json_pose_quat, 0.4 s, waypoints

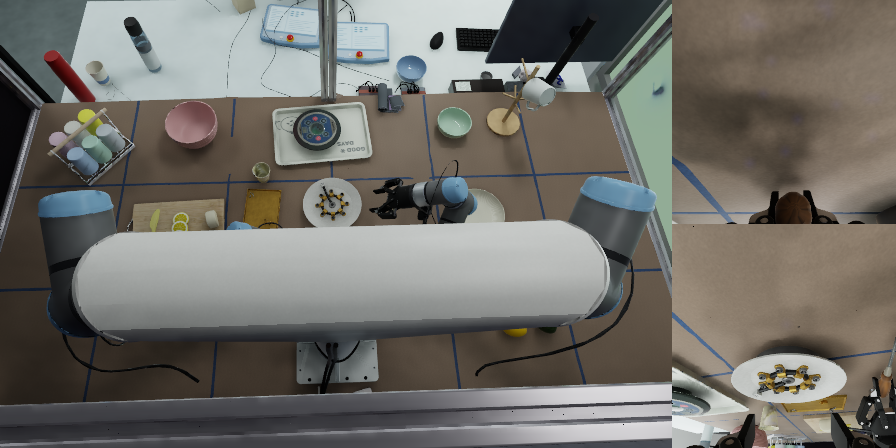R 436 -145 142, 21 73 -65, -96 27 0, 69. L 288 89 22, -1 -67 -75, 100 -1 0, 25. Camera -165 23 1438, 37 -2 -93, -4 -100 1
{"right": {"position": [0.436, -0.145, 0.142], "rotation": [0.336, -0.548, 0.723, 0.253], "gripper": 0.069}, "left": {"position": [0.288, 0.089, 0.022], "rotation": [0.250, 0.664, 0.658, -0.254], "gripper": 0.025}}

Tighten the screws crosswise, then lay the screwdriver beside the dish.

{"right": {"rotation": [0.335, -0.548, 0.723, 0.252], "gripper": 0.070}, "left": {"position": [0.288, 0.089, 0.019], "rotation": [0.250, 0.663, 0.658, -0.254], "gripper": 0.000}}
